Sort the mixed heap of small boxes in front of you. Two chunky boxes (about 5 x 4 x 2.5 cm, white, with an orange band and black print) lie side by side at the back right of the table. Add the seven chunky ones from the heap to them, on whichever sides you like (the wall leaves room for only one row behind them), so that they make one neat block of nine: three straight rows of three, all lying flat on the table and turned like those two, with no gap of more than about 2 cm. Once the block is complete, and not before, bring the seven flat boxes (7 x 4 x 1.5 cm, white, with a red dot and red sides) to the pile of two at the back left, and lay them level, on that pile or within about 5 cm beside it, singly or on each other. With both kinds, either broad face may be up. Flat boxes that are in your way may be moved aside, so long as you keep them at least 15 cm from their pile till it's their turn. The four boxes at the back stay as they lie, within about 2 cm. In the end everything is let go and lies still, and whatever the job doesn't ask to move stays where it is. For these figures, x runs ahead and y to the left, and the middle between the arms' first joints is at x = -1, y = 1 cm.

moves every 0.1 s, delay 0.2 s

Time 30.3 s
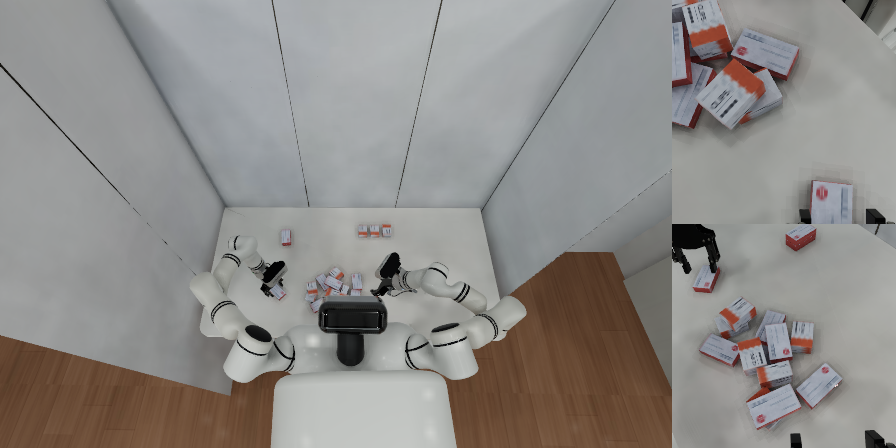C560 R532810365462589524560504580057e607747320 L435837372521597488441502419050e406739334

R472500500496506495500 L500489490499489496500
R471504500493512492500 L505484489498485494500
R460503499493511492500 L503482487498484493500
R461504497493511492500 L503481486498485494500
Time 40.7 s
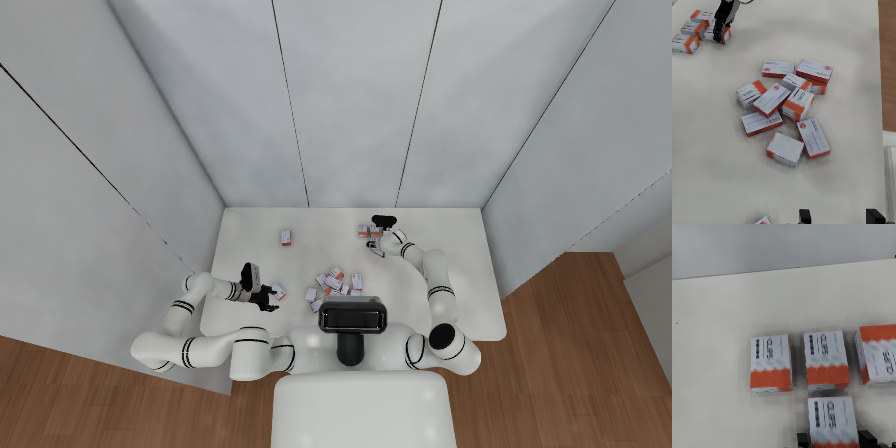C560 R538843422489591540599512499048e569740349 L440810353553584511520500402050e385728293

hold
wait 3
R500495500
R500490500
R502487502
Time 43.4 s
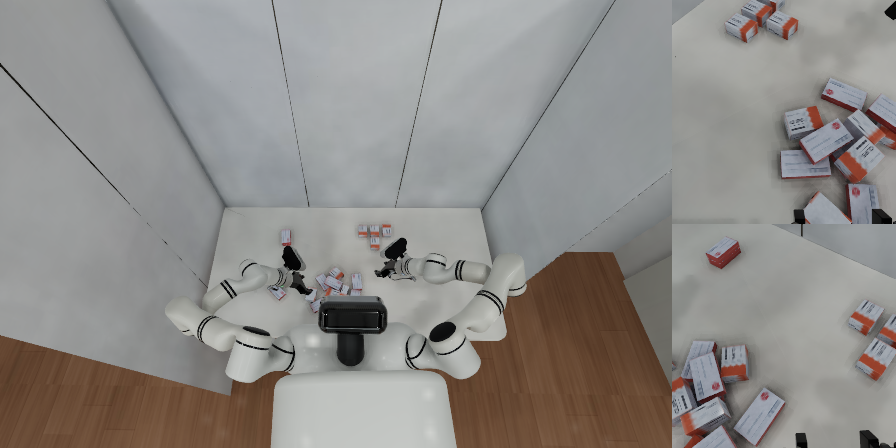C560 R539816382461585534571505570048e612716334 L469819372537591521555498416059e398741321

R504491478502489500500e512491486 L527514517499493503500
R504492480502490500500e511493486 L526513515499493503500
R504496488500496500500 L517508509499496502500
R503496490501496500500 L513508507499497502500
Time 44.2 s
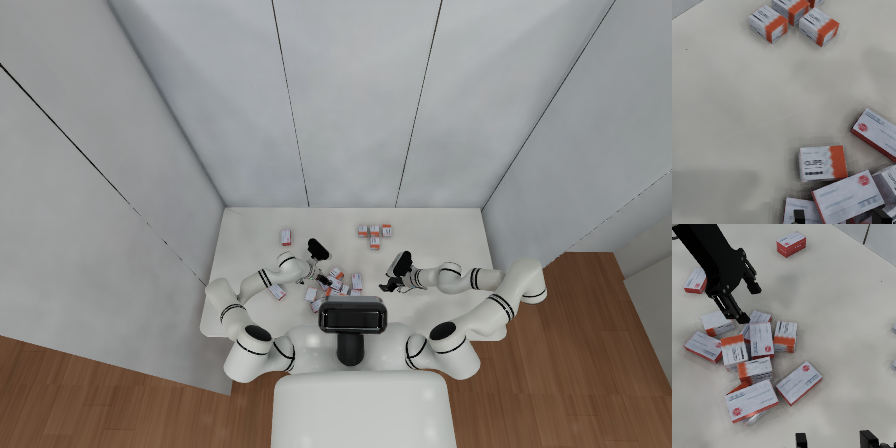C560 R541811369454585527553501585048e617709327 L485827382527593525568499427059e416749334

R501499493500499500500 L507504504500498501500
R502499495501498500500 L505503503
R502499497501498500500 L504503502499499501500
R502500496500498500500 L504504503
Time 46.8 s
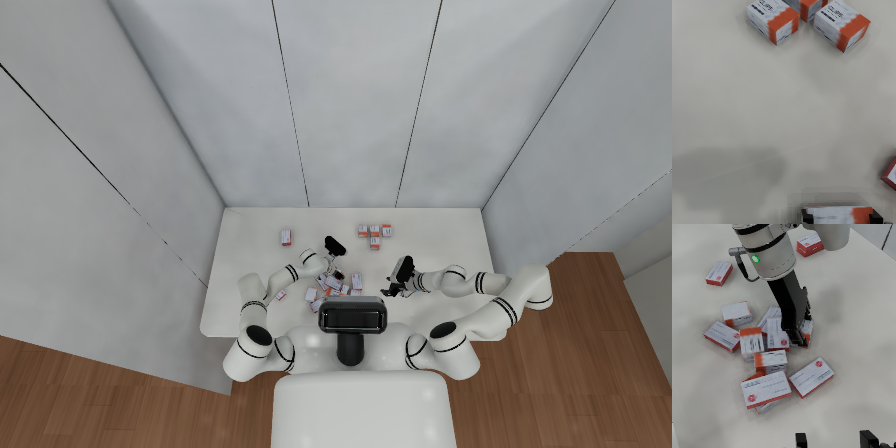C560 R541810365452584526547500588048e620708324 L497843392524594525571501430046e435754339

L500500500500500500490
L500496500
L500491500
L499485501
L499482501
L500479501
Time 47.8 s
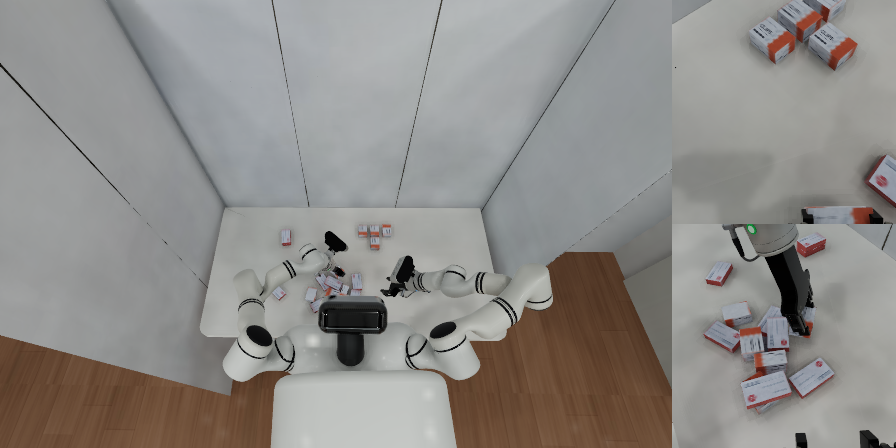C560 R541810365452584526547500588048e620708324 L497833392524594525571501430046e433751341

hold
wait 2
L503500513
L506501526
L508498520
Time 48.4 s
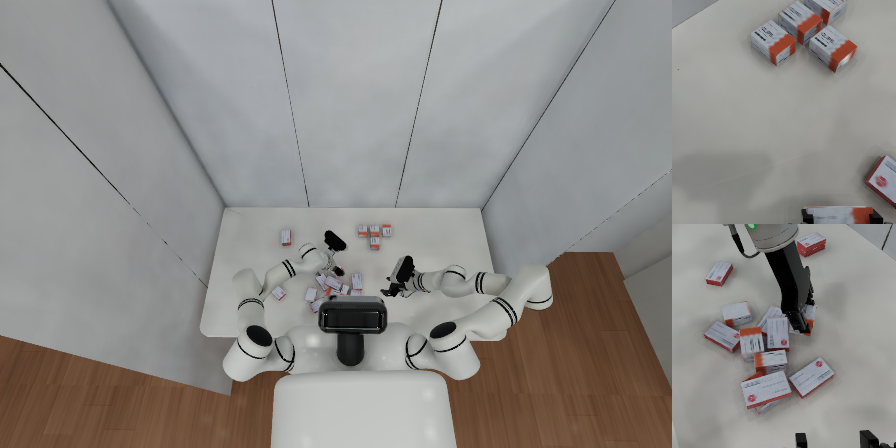C560 R541810365452584526547500588048e620708324 L497833396523594525571501430046e435750342

L508505513
L506511514499501499490
L506510514
L507508510
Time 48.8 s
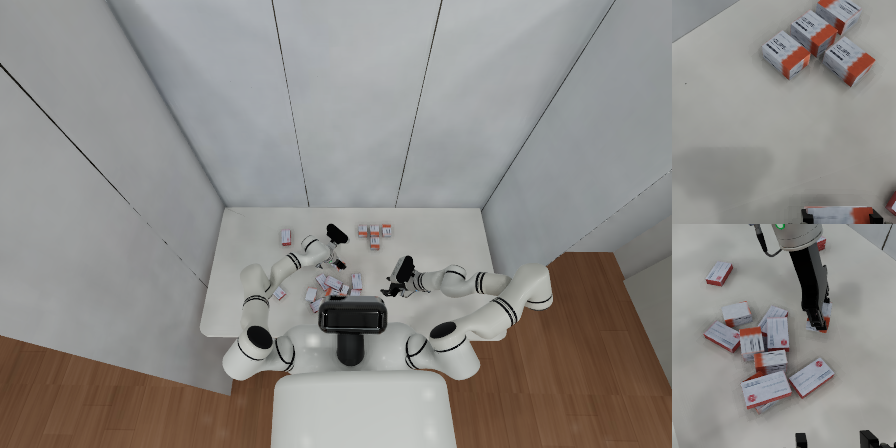C560 R541810365452584526547500588048e620708324 L499836402524594524571500430046e441748345

L505510506
L503509505
L503507504
L503505502
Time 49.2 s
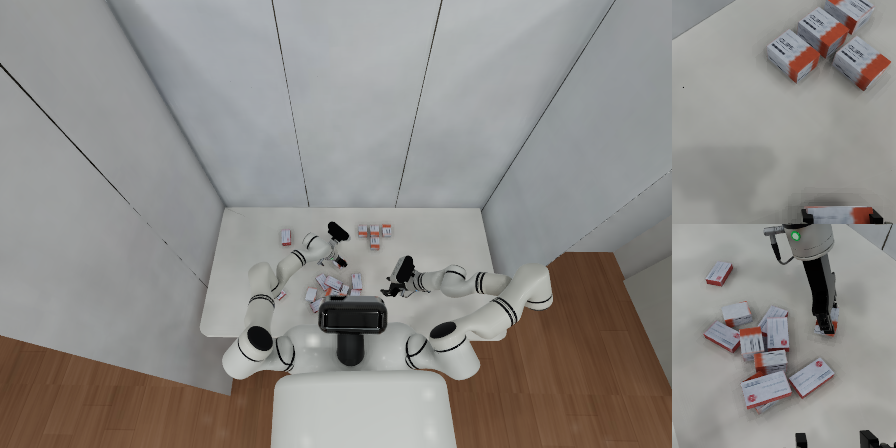C560 R541810365452584526547500588048e620708324 L500839405524594524571500430046e446748345

L503505501
L502505500
L502505500
L502506500e502497502
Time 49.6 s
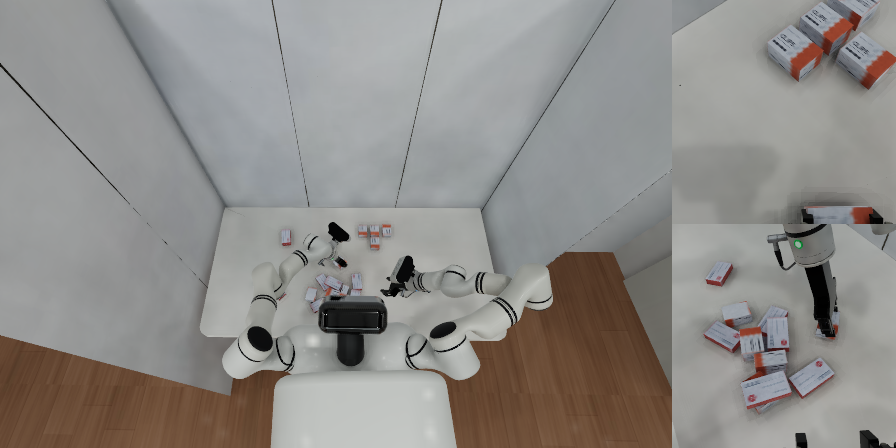C560 R541810365452584526547500588048e620708324 L500842405524594524571500430046e448748345

L501504500e501496503
L501500502
hold
hold
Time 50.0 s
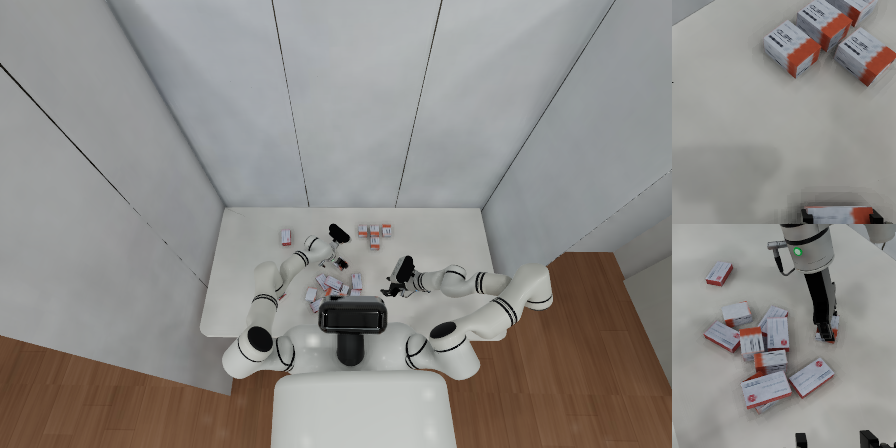C560 R541810365452584526547500588048e620708324 L501843405524594524571499430046e448748346

hold
hold
L500500501500501500514
L500500501500501500514
L500500500500500500510
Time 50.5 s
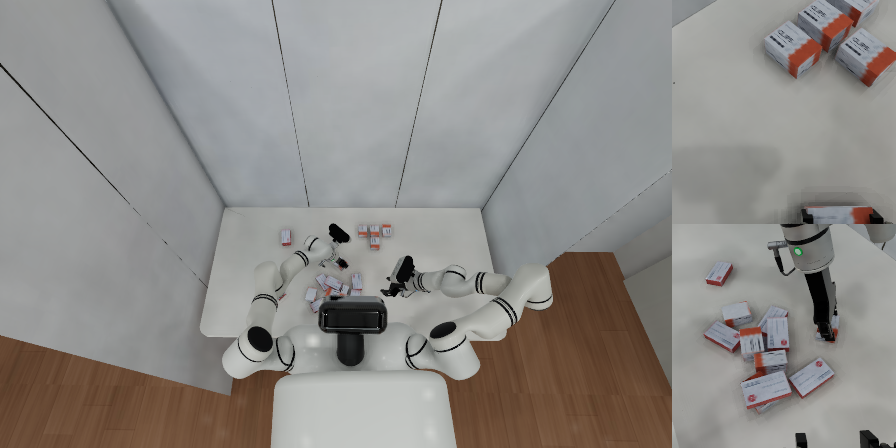C560 R541810365452584526547500588048e620708324 L500843405524594524571500429049e448747346

hold
hold
hold
hold
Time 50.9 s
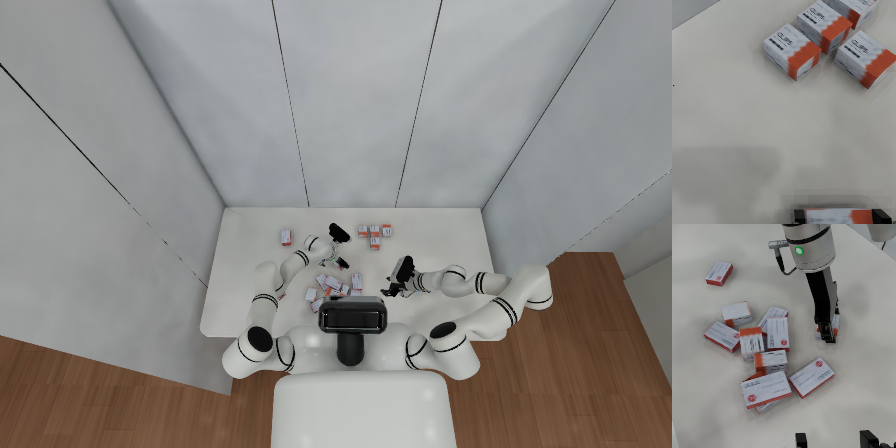C560 R541810365452584526547500588048e620708324 L501843405525594524571500429058e448747346

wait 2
L500496500
L500491500
L499488501
L498488501
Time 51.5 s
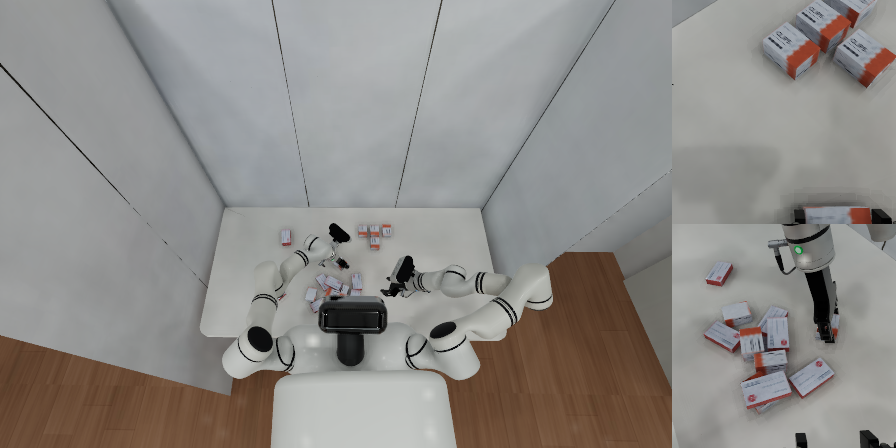C560 R541810365452584526547500588048e620708324 L501842405525594524570499429058e447747346

L494488497501502500500
L489488493501504499500
L480486486501505498500
L476482482501506498500
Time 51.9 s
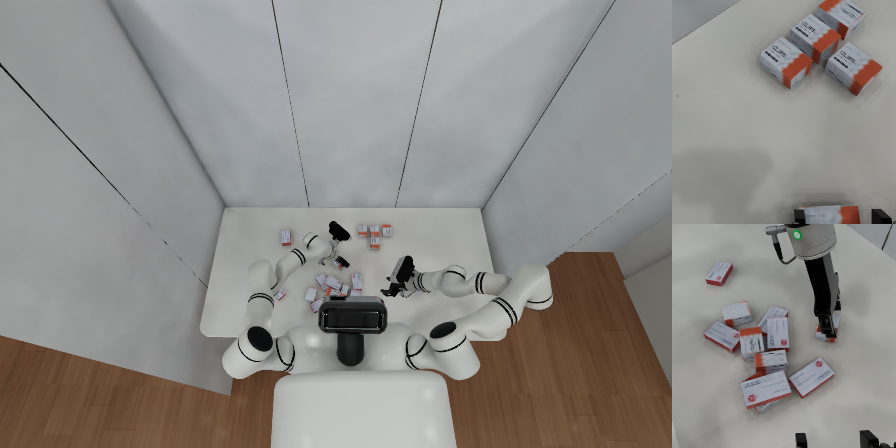C560 R541810365452584526547500588048e620708324 L500837403526593524568499427058e441746346

L477485485501505499500
L477488484501506498500
L476488479501507497500
L473489479501505498500
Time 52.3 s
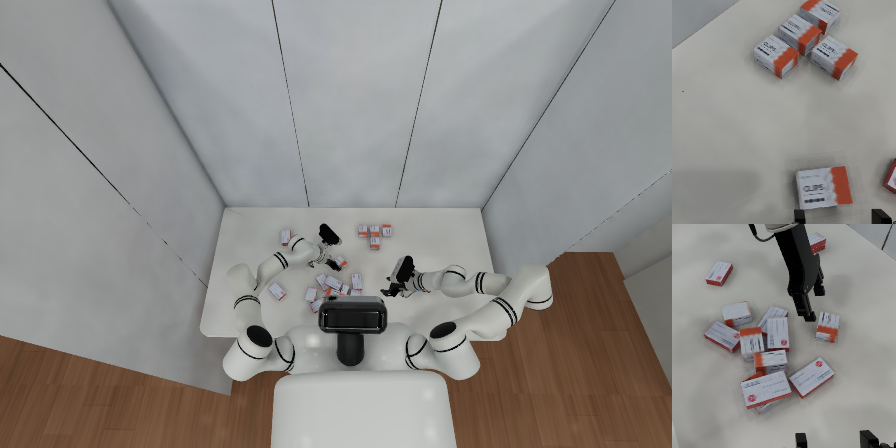C560 R541810365452584526547500588048e620708324 L492830397532592523560499420058e426746342

L473489480501504499500
Re502504497 L473488478501505498500
Re502504497 L474490479501505498500
R489506508500502501511 L474490480501504498500
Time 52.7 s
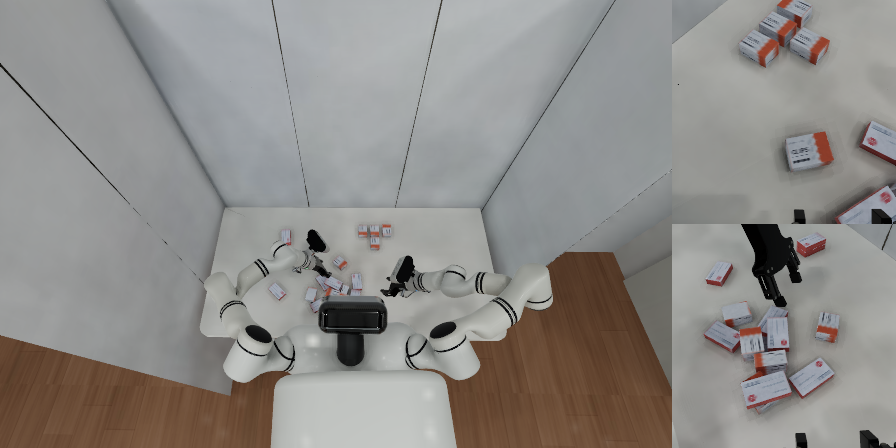C560 R541810365452584526547500588048e619711324 L480825387537591521552499415058e410744334

R479511517501504502511 L475488479501505498500
R474510519502504502508 L475489480501504498500
R475512518502504502500 L475489480501504498500
R474514520502505502500 L474489478501505497500
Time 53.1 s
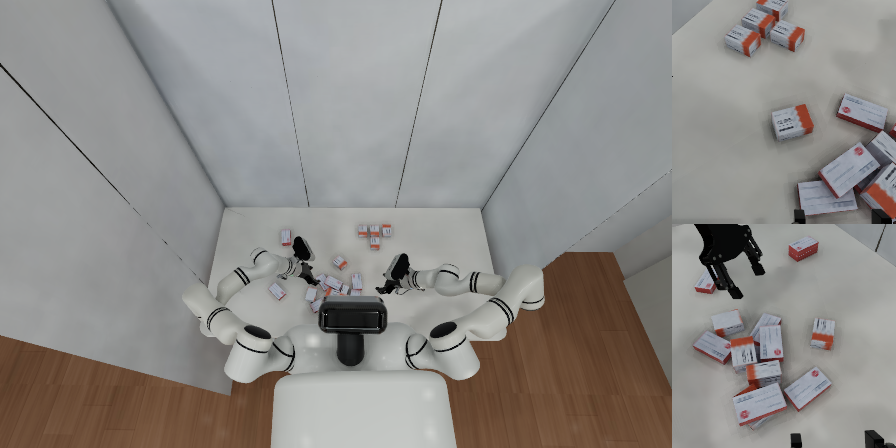C560 R535813370452583529552500585057e617718326 L471821380540589520546499411058e401741325

R476514518501505502500 L475490479501505498500
R475515517502505502500 L475490479500504498500
R475517519502506502500 L475488479501505497500
R476516517501506503500 L475490479501504498500
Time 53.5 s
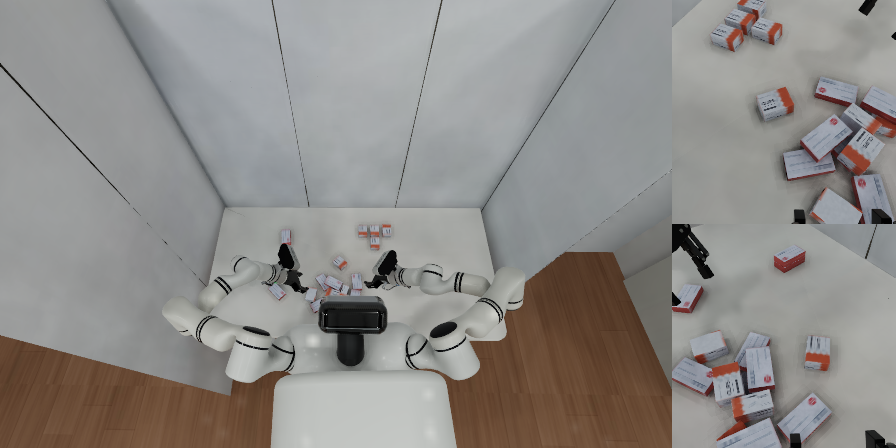C560 R526819379453581535558499581057e611731330 L462817371545588517538499407058e392736315

R477516517501506503500 L475492477500504498500
R478517517502506502500 L475491477500506498500
R479517515501505502500 L476493479500504498500
R487510509500503501500 L486495487
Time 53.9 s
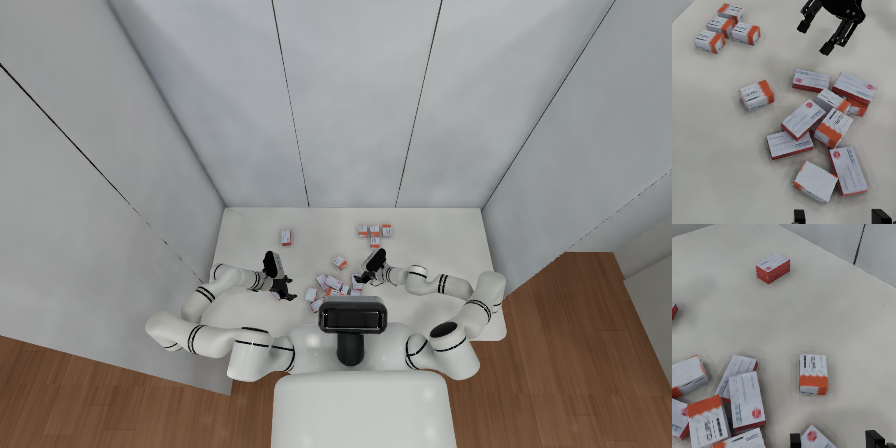C560 R517826386453579541565499576057e603743331 L451813363549586514529500404058e387732305

R489507509501503501500 L488497489500502499500
R490508510501503501500 L489496490501504499500
R491509508 L487497489
R492506507500502501500 L490497491500501499500
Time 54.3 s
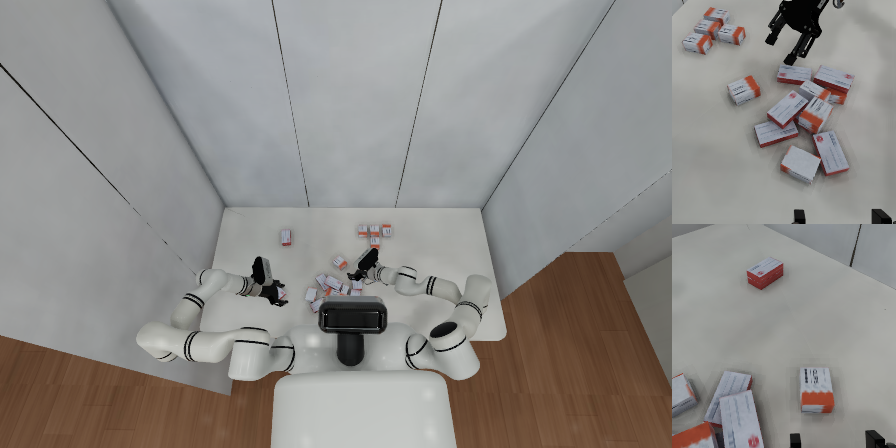C560 R512831390454578543568500573057e596749332 L445811357551585513524500403058e385729298

R493504506e491510496 L492498493500502499500
R495504505501502501500 L494498494
R497505504 L495498496500501499500
R498505503 L495498496
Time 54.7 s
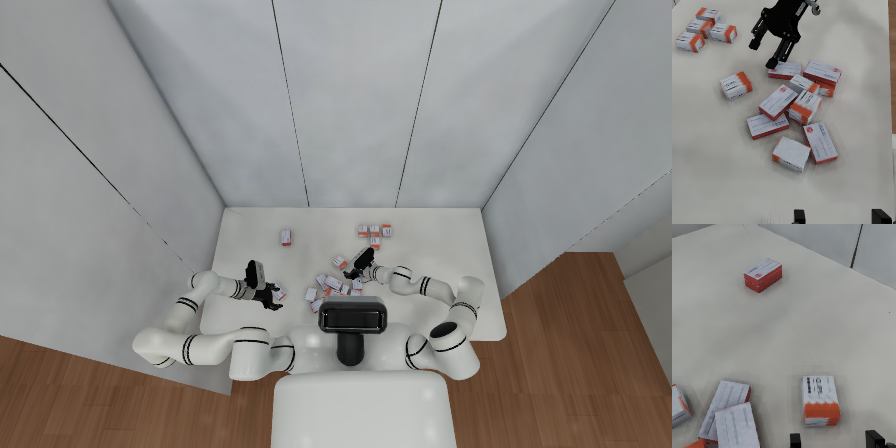C560 R509832392454577544569500573057e593752332 L442810355552584512523500403059e385728295

R498503505500502500500 L496498496500501499500
R497502505 L496498496
R498502504 L496499497
R500501503 L498499498
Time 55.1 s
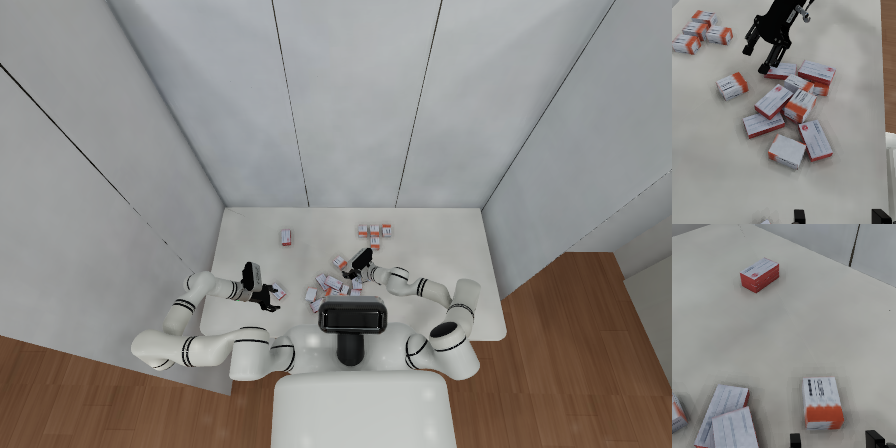C560 R508834393454577545570500571057e591754331 L441810353554584511521500402059e385728294

R501500502
R501499502
R501500502
hold
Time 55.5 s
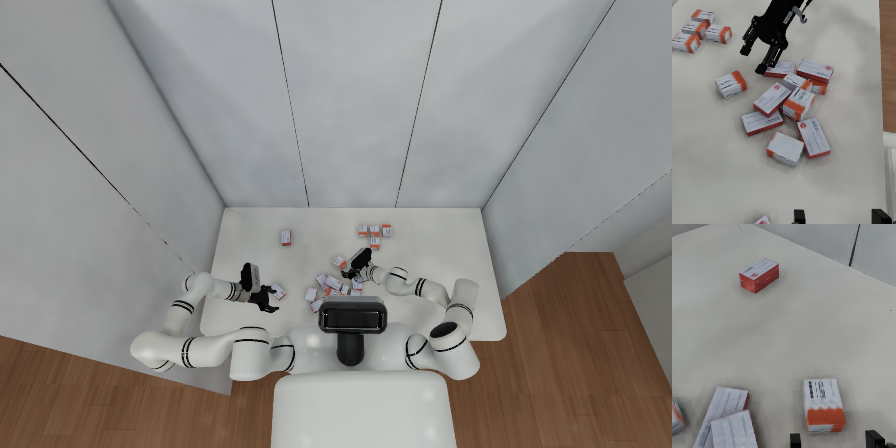C560 R508834394454577545570500571057e590754331 L440810353554584511521500402059e385728293

hold
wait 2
R492504509
R483509517
R476508519
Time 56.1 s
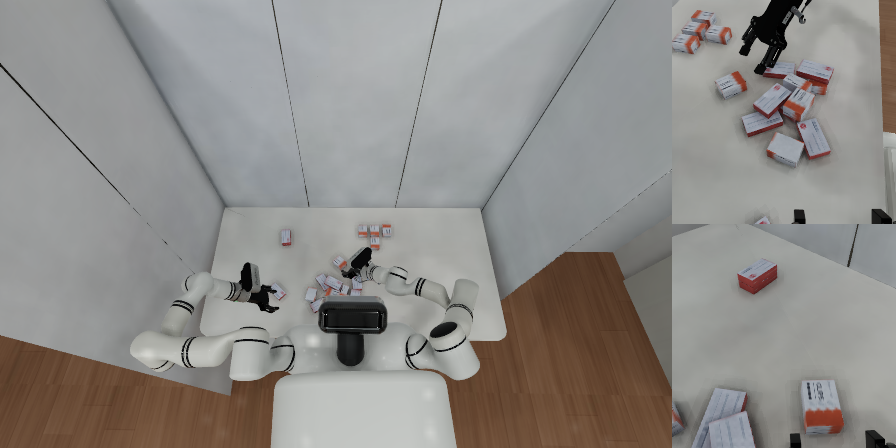C560 R508836395456577545571500570057e587755332 L440810353554584511521500402059e385728293

R475508516
R482510512
R486511507
R491509504
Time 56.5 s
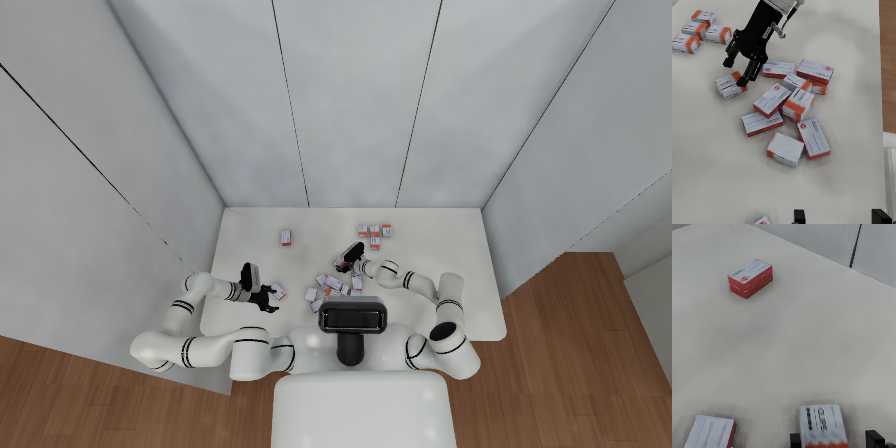C560 R500840403455577545571500571057e579754337 L440810353554584511521500402059e385728293

R492505502
R495501501501500500464
R498500500501500500464
R499500500500499500473
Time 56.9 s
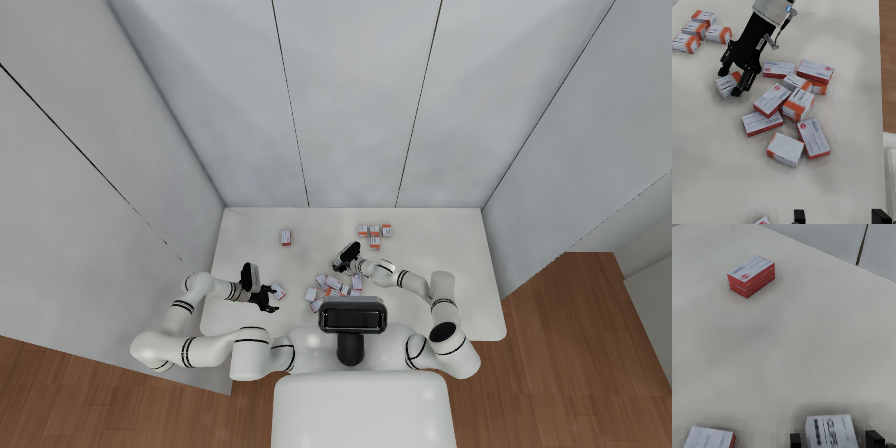C560 R498843404455577546571499570040e574755338 L440810353554584511521500402059e385728293

R500500500500499500490
R500500500500500500491
R500500500500500500491
hold
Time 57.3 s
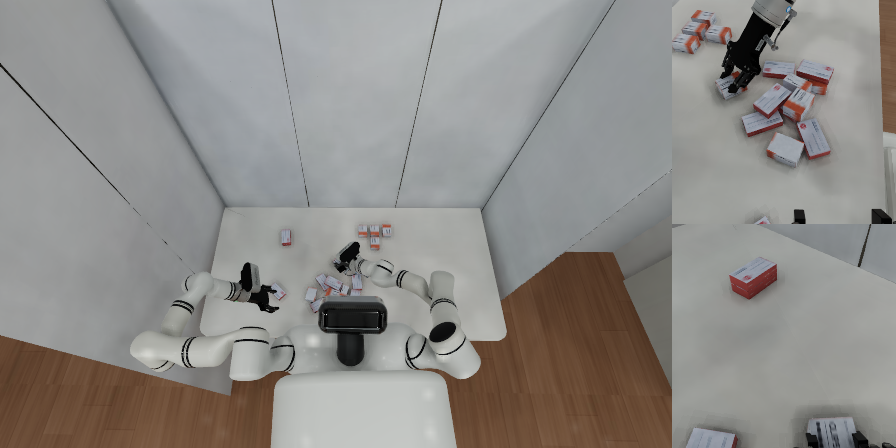C560 R498843404455577546571499571031e574755338 L440810353554584511521500402059e385728293

R500495500
R500490500
R500482502
R501479502
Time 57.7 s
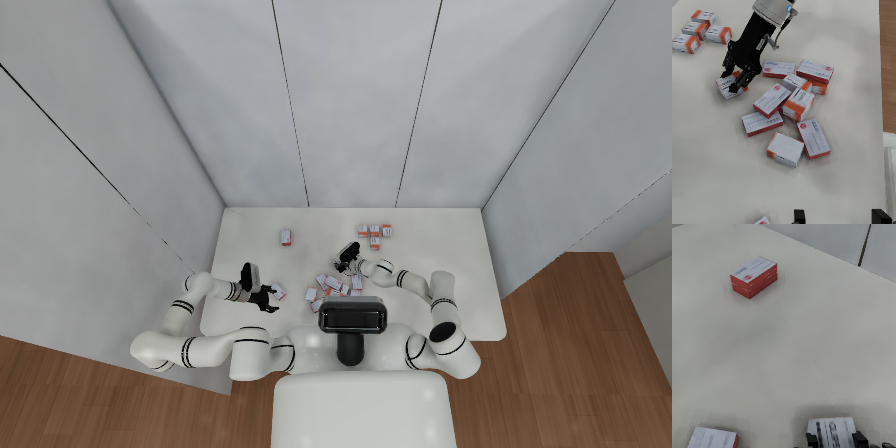C560 R498841404455577545570500571031e575754338 L440810353554584511521500402059e385728293

R501486503
R501495502
R501499501
R500498501
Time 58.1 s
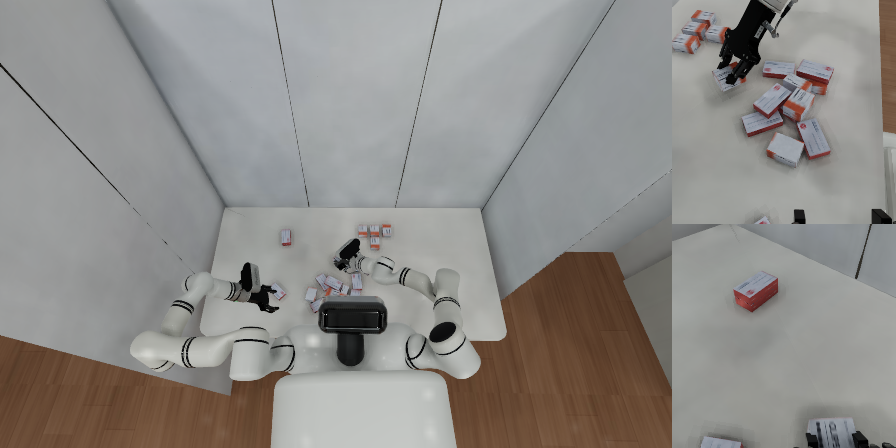C560 R498836404455577545570500571031e577753339 L440810353554584511521500402059e385728293

hold
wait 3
R508497508496506497490
R517495516491512494490
R518493519490513492490
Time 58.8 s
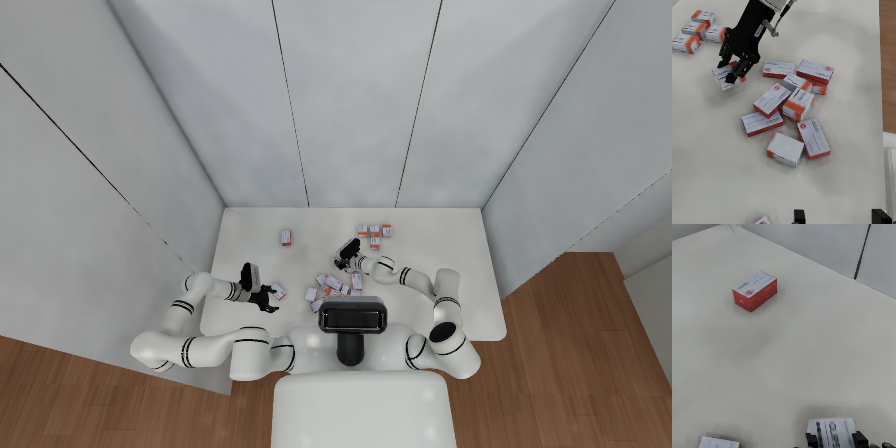C560 R500836405457579545573501568031e576751341 L440810353554584511521500402059e385728293

R516494516489513492490
R512496511489513492490
R509497509489512492490
R508498508489512493490
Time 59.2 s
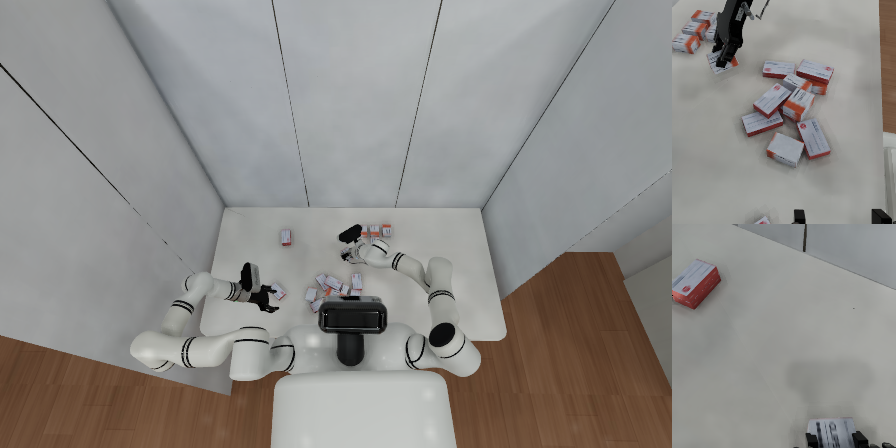C560 R509834412477590537587501550031e564743347 L440810353554584511521500402059e385728293

R508498509489513493490
R509499511499513497490
R507498511509513502490
R518501514513511502490
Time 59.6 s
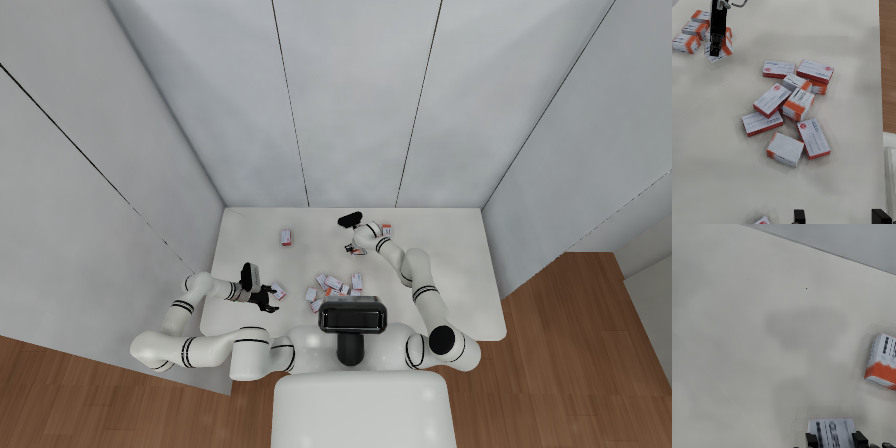C560 R512833416489594532594500533032e555739349 L440810353554584511521500402059e385728293

R527501519513513501490
R521500518513512502490
R521499518513512502490
R517504514513512501490
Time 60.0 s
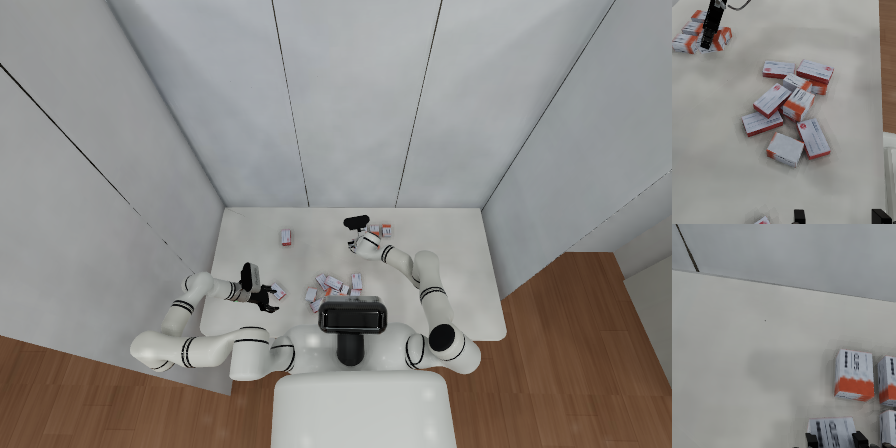C560 R519833423494586550599499514032e562742348 L440810353554584511521500402059e385728293

R512510510513512501490
R502515502507505501490e490509494
R499515498e491502498
R499510501
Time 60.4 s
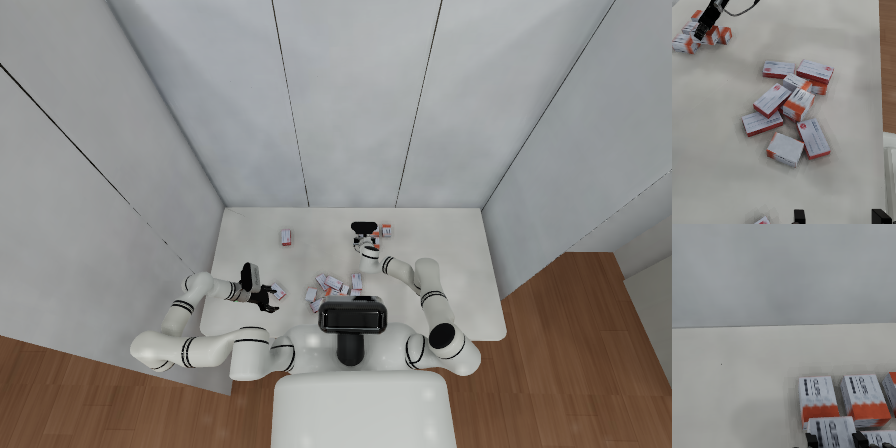C560 R525836427501577564600500498032e562747345 L440810353554584511521500402059e385728293

R498506500
R497506499
R499507500
R499507500
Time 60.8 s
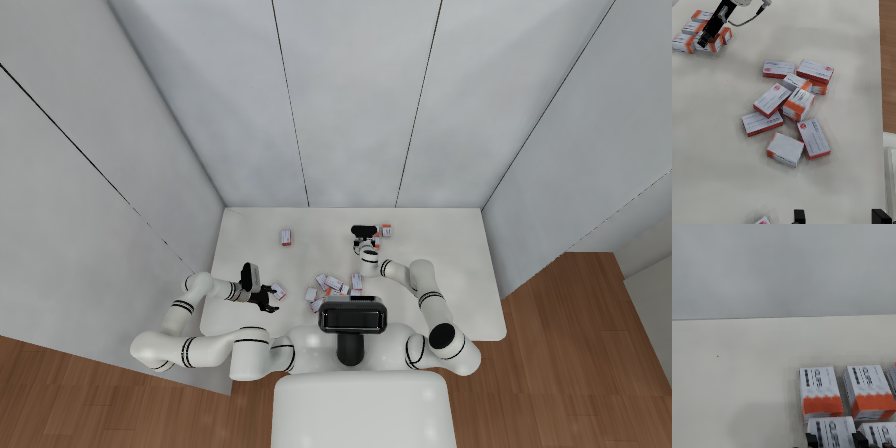C560 R525839427501577564600501498032e560748345 L440810353554584511521500402059e385728293

R498505499e493497501
R498505499e493497501
R499505501
R500503501
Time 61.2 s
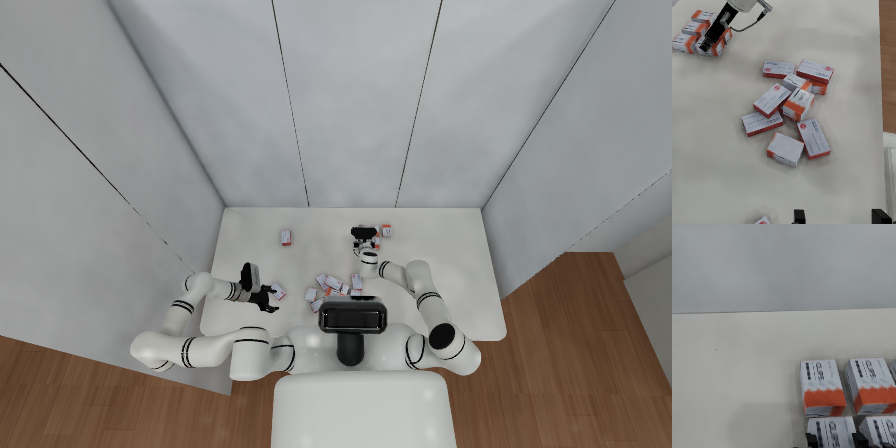C560 R525842427500577564600500499032e558748344 L440810353554584511521500402059e385728293

R498501499
hold
hold
hold
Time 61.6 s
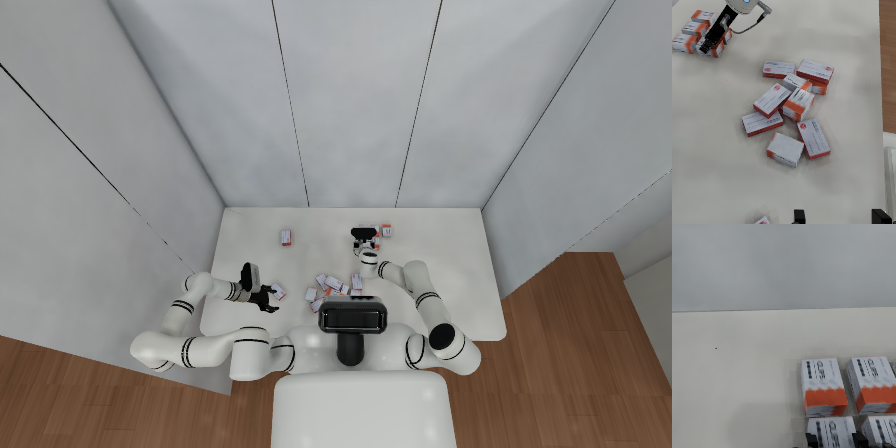C560 R525842427500577564600501499032e557748344 L440810353554584511521500402059e385728293

hold
R500500501500500499514
R500500501500500499513
R498500499500500500510
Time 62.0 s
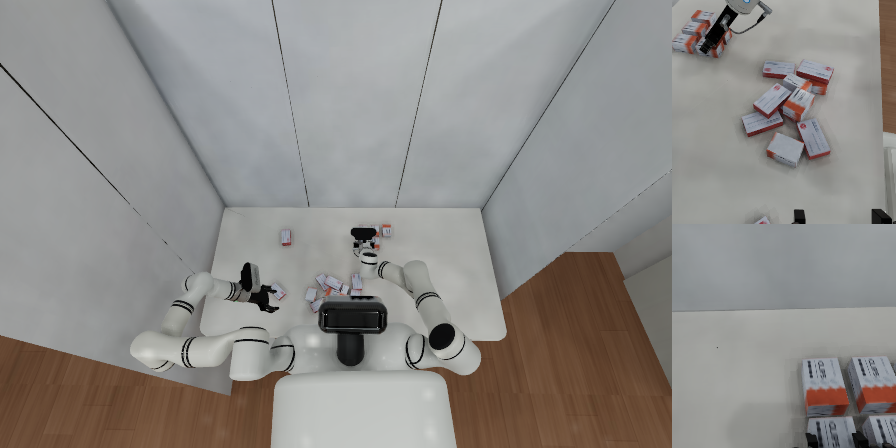C560 R525842427501577564600500499034e557748344 L440810353554584511521500402059e385728293

hold
hold
hold
hold
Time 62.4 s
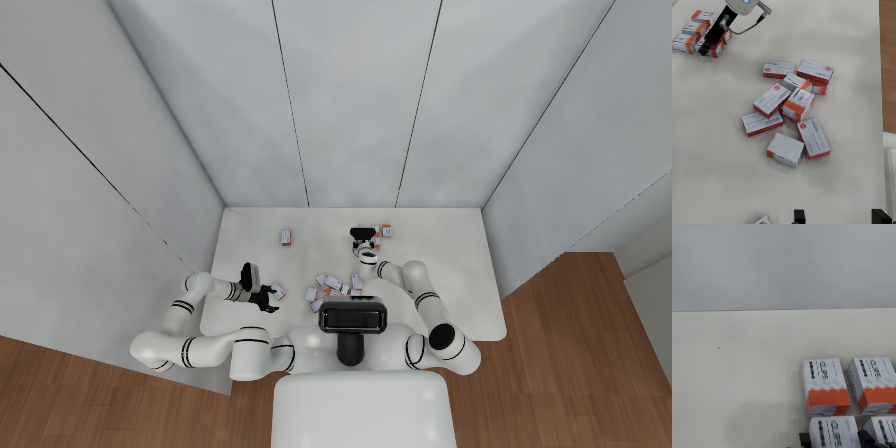C560 R524842427501577564600500499042e556748344 L440810353554584511521500402059e385728293

hold
hold
R500498500
R500495500
R500492501
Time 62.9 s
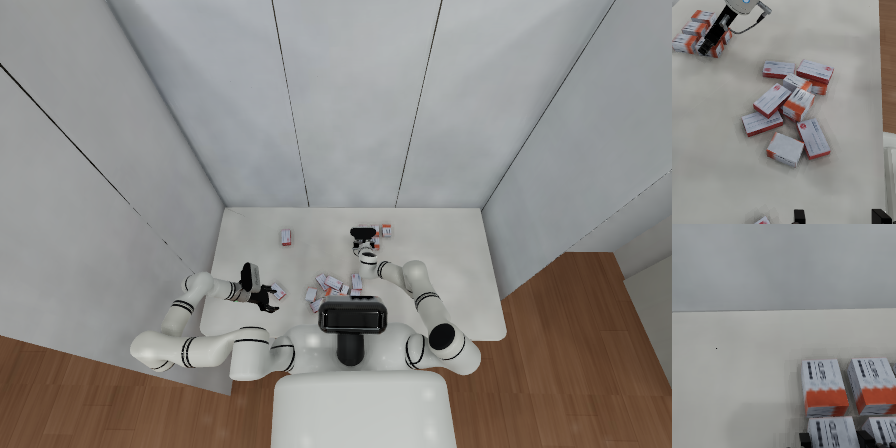C560 R525842427501577564600499499042e557748344 L440810353554584511521500402059e385728293

R501491501
R501492501
R501492501
R502491497498498500500
